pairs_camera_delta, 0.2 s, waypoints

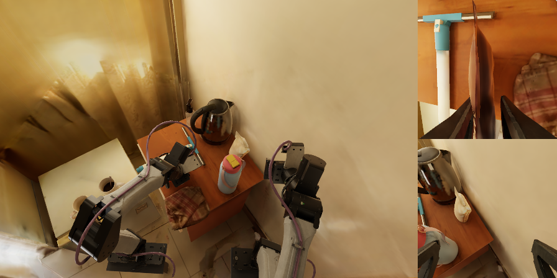R 245 76 777, 0 -38 92, 100 4 2, 90. L -114 134 949, 10 15 98, 51 84 -18, 25. Camera 1000, 2 -54 -84

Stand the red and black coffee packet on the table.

R: position x=+0 y=+0 z=+0 | L: position x=+9 y=+5 z=+8 rotation rx=-1.0 ry=+1.9 rz=+0.5 grip=-25
